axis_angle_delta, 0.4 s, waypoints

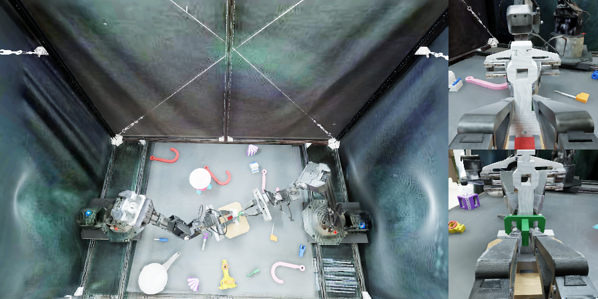R 22 -78 87, -39 92 0, 92 39 -3, 7. L 9 -41 107, 37 -92 -12, -93 -37 -1, 18. Camera -219 16 1240, 44 -1 -90, 1 -100 1

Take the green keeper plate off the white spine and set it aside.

right position: 0.4 -0.9 -0.1; rotation: -0.29 0.78 -0.55 0.1; gripper: 0.0
left position: 0.1 0.1 -0.2; rotation: 0.87 0.38 0.31 0.6; gripper: 0.7
